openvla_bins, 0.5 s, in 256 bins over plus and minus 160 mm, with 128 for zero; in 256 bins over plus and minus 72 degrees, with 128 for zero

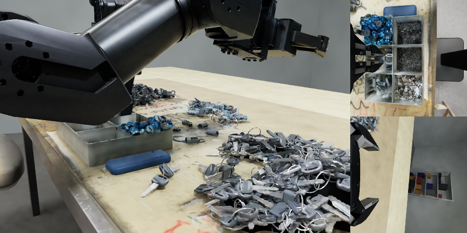R 247 -128 629, 73 12 67, 65 16 -74, 107. L -114 -19 698, 0 97 24, -55 -20 81, 12. Camera 226, 1 -97 -25

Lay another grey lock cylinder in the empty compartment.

128 128 128 128 128 128 255 125 153 133 128 128 128 0
